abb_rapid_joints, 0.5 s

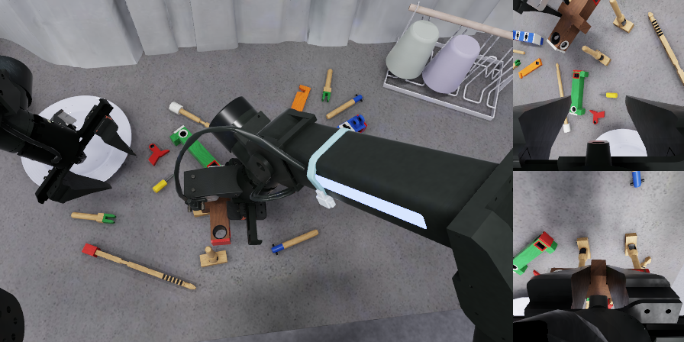R joints 28 117 79 -37 -13 -49, 355 -21 135, 7 31 -95, -98 20 -1, 18. L joints 0 137 127 -84 32 -27, 443 145 194, -12 -51 -85, -47 78 -41, 65. Camera 157 6 756, 36 -11 -92, -29 -96 1
T_ROB_R: MoveAbsJ [28.3,117.3,78.6,-37.0,-12.8,-48.9], vmax, fine, tool0;
T_ROB_R: g_MoveTo 17.9;
T_ROB_L: MoveAbsJ [0.4,136.6,127.2,-83.9,31.6,-27.1], vmax, fine, tool0;
T_ROB_L: g_MoveTo 65.5;

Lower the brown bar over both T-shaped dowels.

T_ROB_R: MoveAbsJ [30.7,119.5,80.8,-37.0,-14.6,-51.0], vmax, fine, tool0;
T_ROB_R: g_MoveTo 0.0;
T_ROB_L: g_MoveTo 66.2;
